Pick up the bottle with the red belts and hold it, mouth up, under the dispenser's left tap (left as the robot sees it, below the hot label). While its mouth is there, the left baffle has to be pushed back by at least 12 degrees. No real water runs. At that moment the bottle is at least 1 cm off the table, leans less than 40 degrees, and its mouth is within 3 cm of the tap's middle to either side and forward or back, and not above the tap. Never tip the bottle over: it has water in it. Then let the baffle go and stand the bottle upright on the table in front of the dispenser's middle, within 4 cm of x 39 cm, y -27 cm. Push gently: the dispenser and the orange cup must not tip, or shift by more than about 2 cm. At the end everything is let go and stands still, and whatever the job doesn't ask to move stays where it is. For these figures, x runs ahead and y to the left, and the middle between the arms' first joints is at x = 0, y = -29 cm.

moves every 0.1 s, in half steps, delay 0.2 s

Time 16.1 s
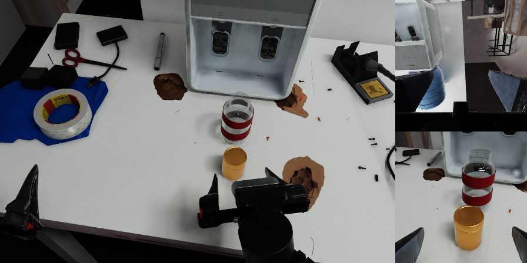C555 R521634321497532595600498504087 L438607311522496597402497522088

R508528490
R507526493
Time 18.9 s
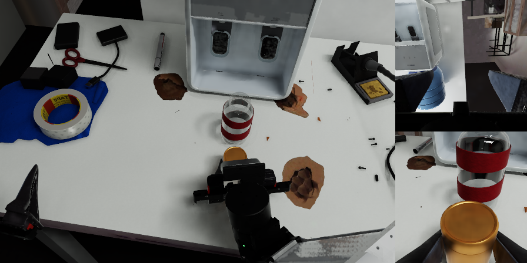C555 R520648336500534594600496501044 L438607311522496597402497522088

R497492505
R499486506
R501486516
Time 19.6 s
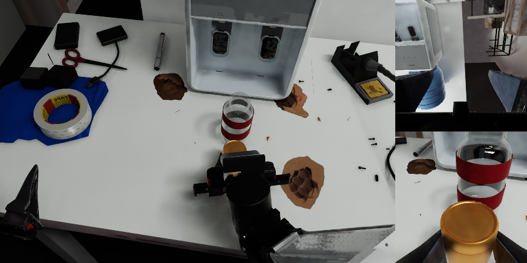C555 R520646339500534594600496502044 L438607311522496597402497522088

R501506514
R503504514
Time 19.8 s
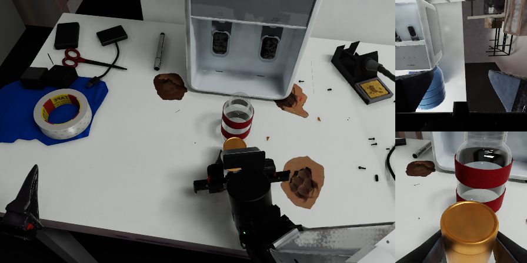C555 R520646341499534594600496502044 L438607311522496597402497522088

R500506508
R501508506
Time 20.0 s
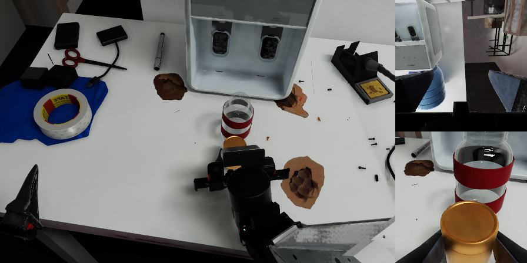C555 R520647342500534594600496502044 L438607311522496597402497522088

R498506502
R498500502
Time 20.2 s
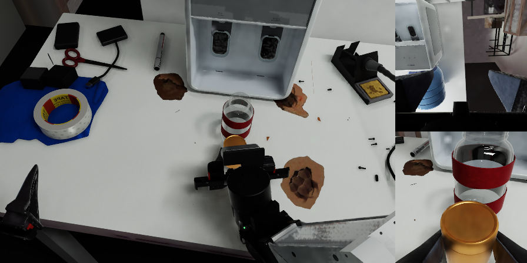C555 R520648342500535594600496502044 L438607311522496597402497522088

hold
hold
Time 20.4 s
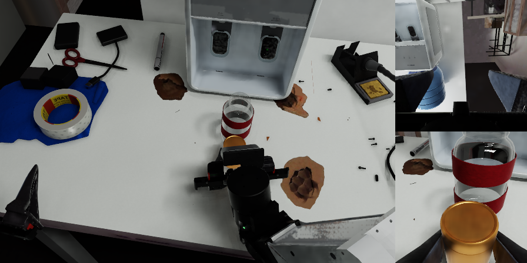C555 R520648343499534594600496502044 L438607311522496597402497522088

R500500500502500500540
R500500500502500500540
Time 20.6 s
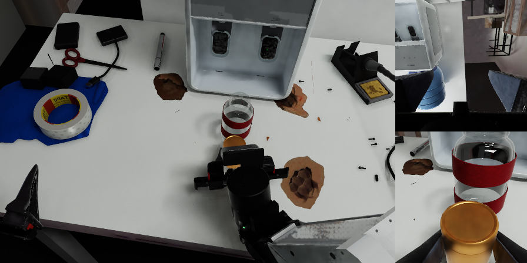C555 R520648343499534594600496502044 L438607311522496597402497522088

R500498502500500500533
R502498500500500500513
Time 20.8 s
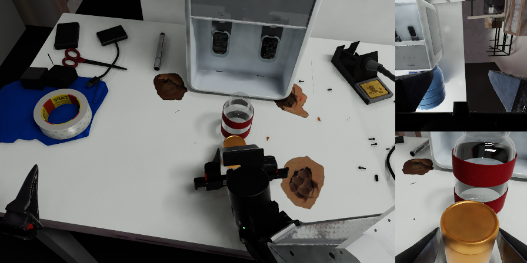C555 R520648343499534594600496502065 L438607311522496597402497522088

hold
hold
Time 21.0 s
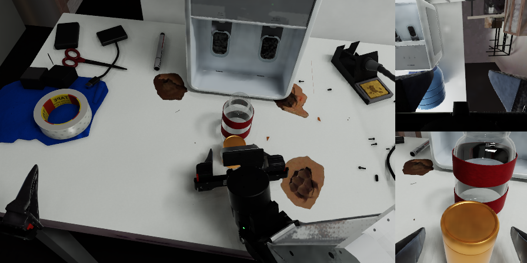C555 R520648343499534594600496502086 L438607311522496597402497522088

hold
hold
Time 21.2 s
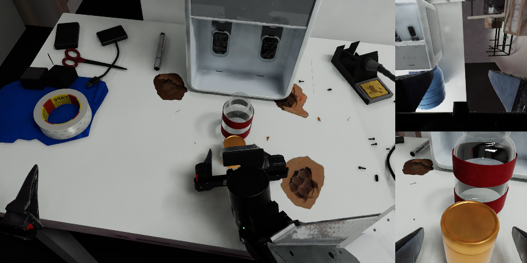C555 R520648343499534594600496502087 L438607311522496597402497522088

R502476502
R504454501502500502500
R510438510
R513440516502500500500
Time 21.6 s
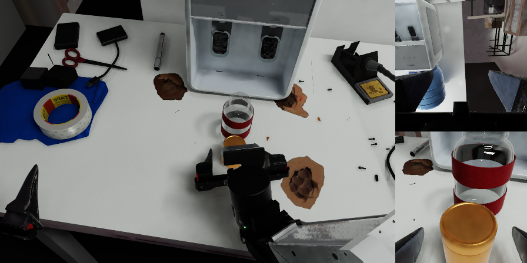C555 R520646343499534594600496502087 L438607311522496597402497522088

R513458534502500500500
R507476546
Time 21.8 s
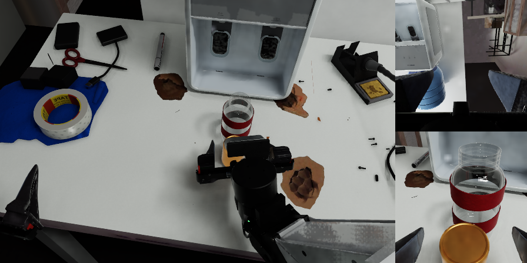C555 R522638344499532595600497502087 L438607311522496597402497522088

R503492536
R497506529
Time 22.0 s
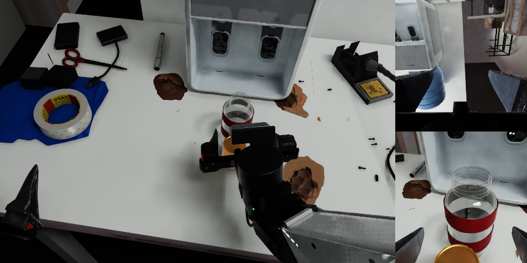C555 R522635348499531595600498501087 L438607311522496597402497522088

R495510527500500498500
R495510527
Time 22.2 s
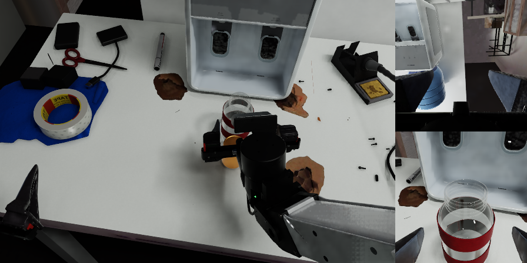C555 R523634352500531595600497501087 L438607311522496597402497522088

R496508523
R498502519
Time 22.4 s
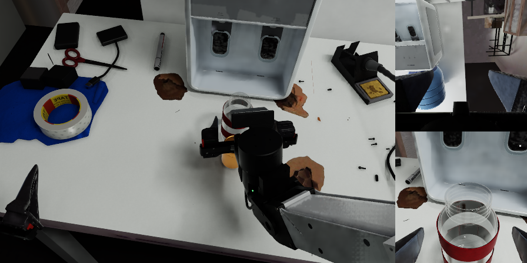C555 R522635354499531595600497502087 L438607311522496597402497522088

R497504515
R497506515
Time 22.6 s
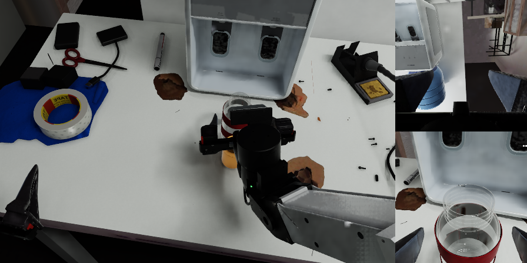C555 R522635356500530595600497501087 L438607311522496597402497522088

R497508517
R497508517
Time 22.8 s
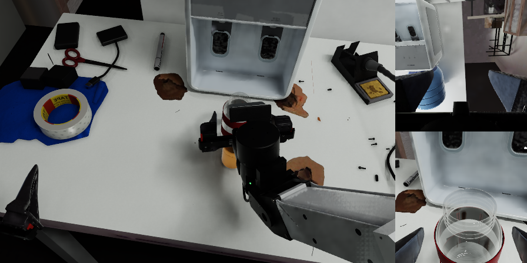C555 R522635357499530595600497501087 L438607311522496597402497522088

R498506509500498500460
R499504504500498500460
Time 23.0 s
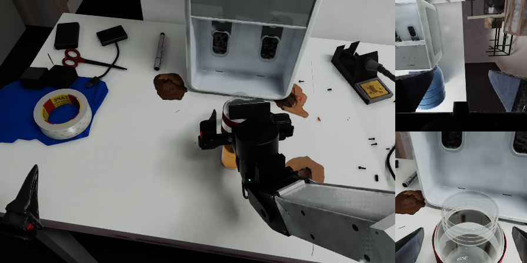C555 R522636358500530595600497501087 L438607311522496597402497522088

R498502502500500500460
R498502502500500500460
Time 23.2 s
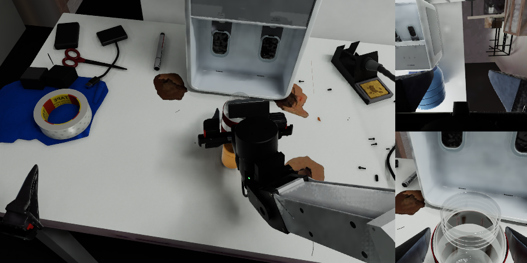C555 R522636359499530595600497502061 L438607311522496597402497522088

R498502502500500500460
R498502502500500500460
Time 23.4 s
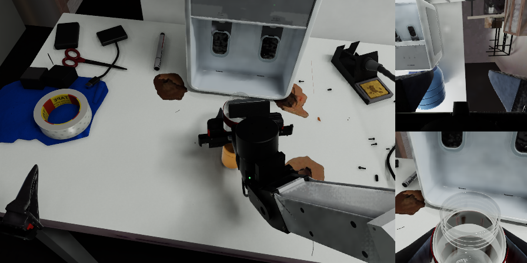C555 R522636359499530595600497502061 L438607311522496597402497522088

hold
hold
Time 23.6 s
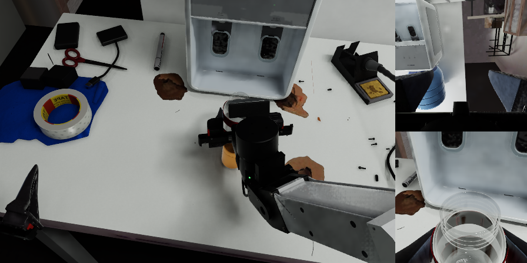C555 R522636359499530595600497502061 L438607311522496597402497522088

hold
hold
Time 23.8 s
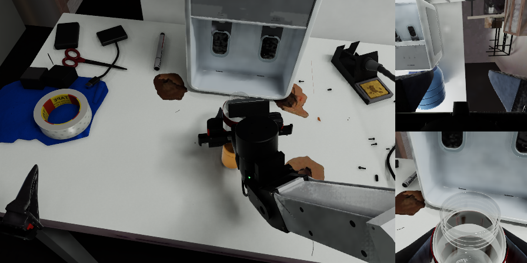C555 R522636359499530595600497502061 L438607311522496597402497522088

R496480503498498500490
R491460508496498501490
R474446523488492502490
R459436539485488505490
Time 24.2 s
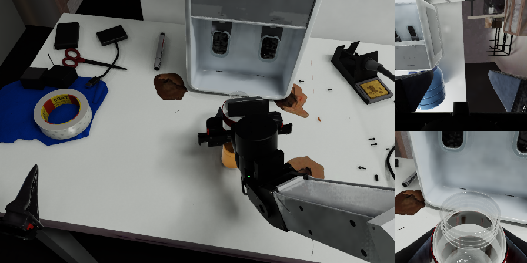C555 R521636360499532595600497502061 L438607311522496597402497522088

R464458533485488505490
R482490522488494502490
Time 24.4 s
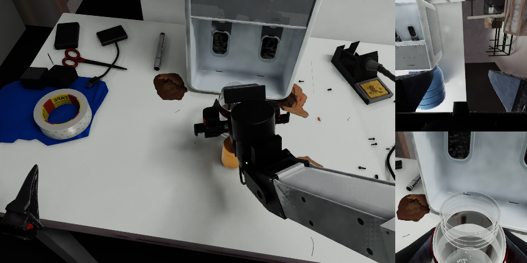C555 R517628364495536593600498506061 L438607311522496597402497522088

R492514514490496500490
R492510512492498500490
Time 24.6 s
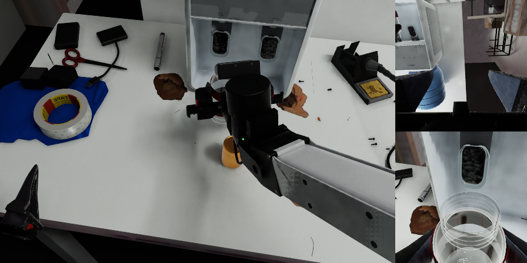C555 R515625367492537592600499509061 L438607311522496597402497522088

R490492514496498503490
R490488514
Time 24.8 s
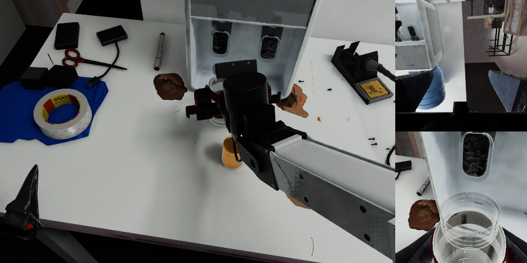C555 R514628368492542591600499510061 L438607311522496597402497522088

R490494512496496503490
R494498509
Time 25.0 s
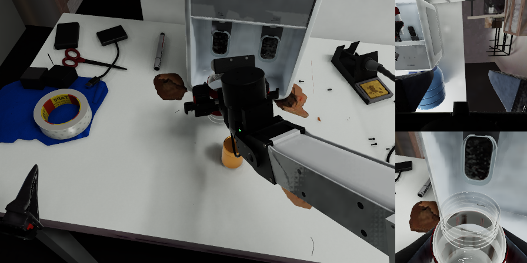C555 R513627370491542590599500510061 L438607311522496597402497522088

R497496505
R498494502
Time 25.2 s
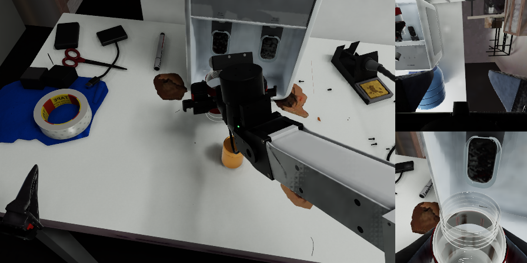C555 R513627371490543590599500511061 L438607311522496597402497522088

R498494500
R498492500
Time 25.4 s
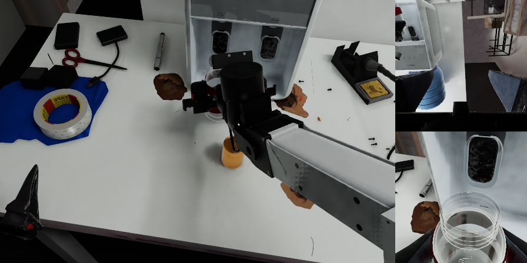C555 R513628371490543590599500511061 L438607311522496597402497522088

R498492502
R498494500
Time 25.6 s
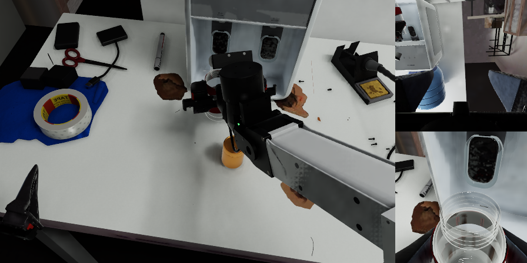C555 R512627371490543589599500511061 L438607311522496597402497522088

R500494500
hold
hold
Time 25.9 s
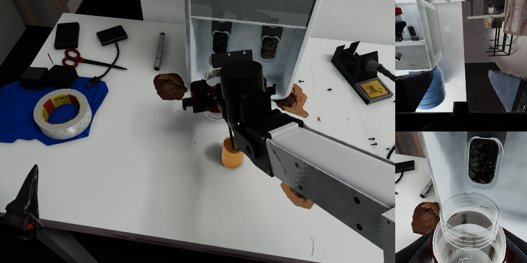C555 R512627371489543590599500512061 L438607311522496597402497522088

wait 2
R501498524496500501490
R500496545492500502490
R503504538492500500490
R505516527489500498490
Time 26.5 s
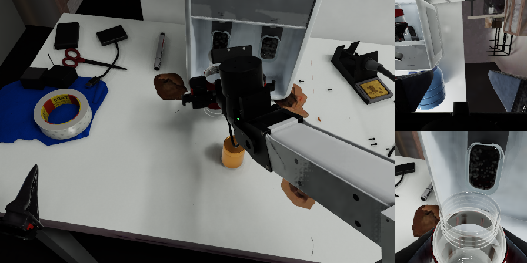C555 R512625376489543589599502512061 L438607311522496597402497522088

R501516528492500500490
R499510527494498499490
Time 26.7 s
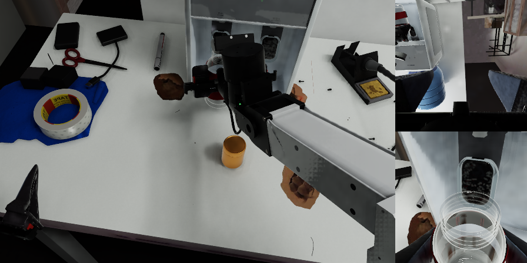C555 R513625378489545589599502511060 L438607311522496597402497522088

R500508522494498499490
R504508520
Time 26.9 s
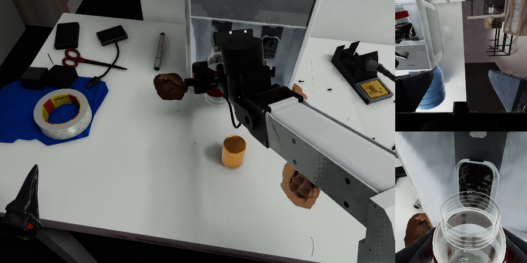C555 R513626381489547588599502511060 L438607311522496597402497522088

R507508513
R507508513
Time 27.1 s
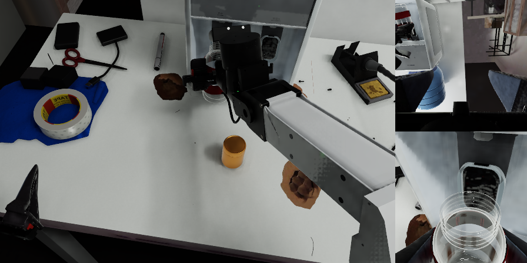C555 R512626383488548587599503512060 L438607311522496597402497522088

R507506515
R508506519
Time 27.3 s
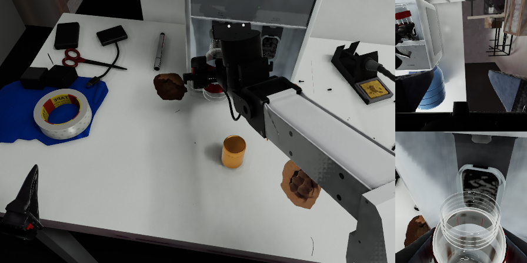C555 R512626384488549586599503513060 L438607311522496597402497522088

R508506519
R507506515
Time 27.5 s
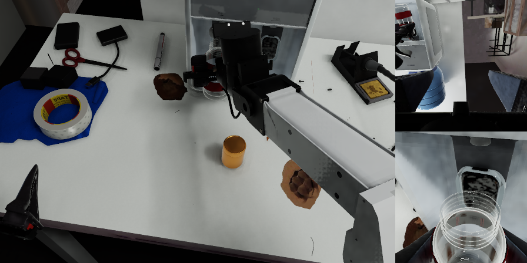C555 R512626385488549586599503512060 L438607311522496597402497522088

R507504507
R507506503
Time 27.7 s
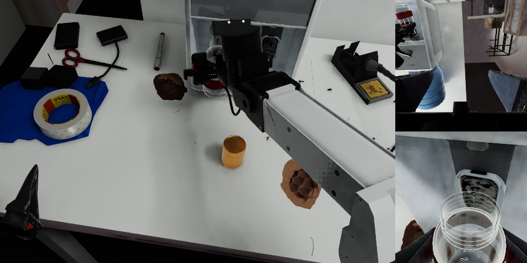C555 R512626386488549586599503512060 L438607311522496597402497522088

R507504503
R507504503
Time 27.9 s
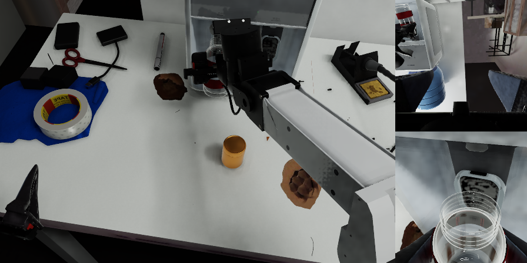C555 R512626387488549586599503513060 L438607311522496597402497522088

R507504503
R507504503
R505504503
R505504503
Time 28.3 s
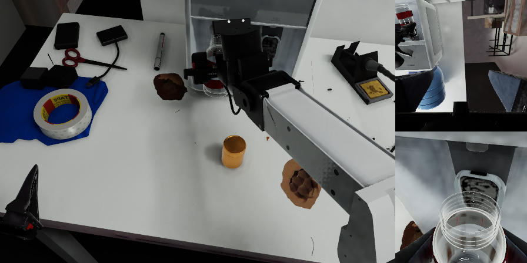C555 R512626387488549586599503513060 L438607311522496597402497522088

R505502503
hold
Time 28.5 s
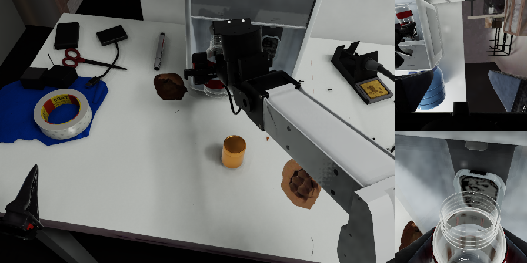C555 R513627387488549586599502513060 L438607311522496597402497522088

R502498502
R502496502
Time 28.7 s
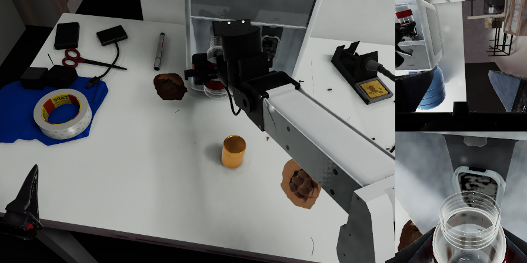C555 R513627387488549586599502513060 L438607311522496597402497522088

R502498502
R502498502
R502498502
R502498502
R502498502
R502498502
R493498475
R482496450
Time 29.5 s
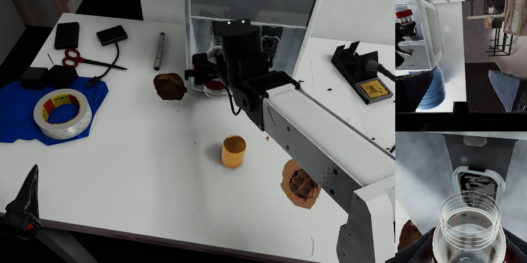C555 R513627387488550586599502512060 L438607311522496597402497522088

R466488431504502501490
R451474426511502504490
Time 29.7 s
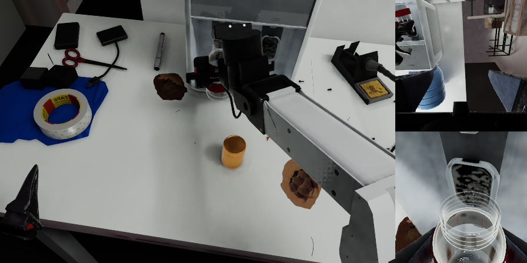C555 R514629385491551586599501510060 L438607311522496597402497522088

R447474427513500504490
R453486426511502502490
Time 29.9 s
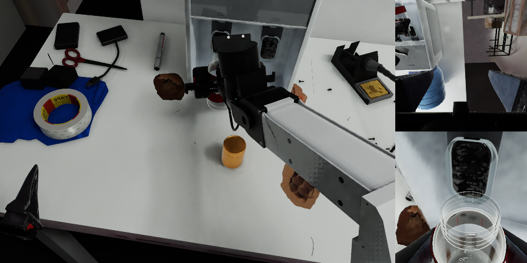C555 R513629379494550587600499507060 L438607311522496597402497522088

R461492422511504502490
R463492422511506502490
